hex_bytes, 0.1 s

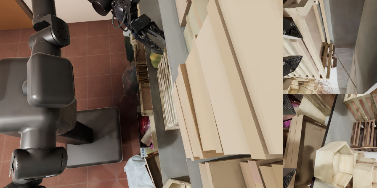R -33 894 -199, 72 57 39, 47 1 -88, 103. L 92 585 398, 69 6 -72, -72 0 -70, 37. Camera 950, 0 94 33, 100 0 0

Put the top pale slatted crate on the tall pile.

8008008008008008000008008008008008008009D5
